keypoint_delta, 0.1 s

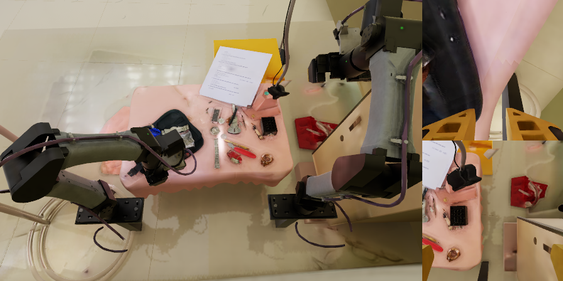R 318 517 469, -1 89 46, 100 -1 3, 93. L -197 807 293, -9 100 3, 42 6 -90, 20. Camera 835, -1 88 47, 100 2 0

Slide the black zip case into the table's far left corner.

R500500500 L502511500506500521509497512
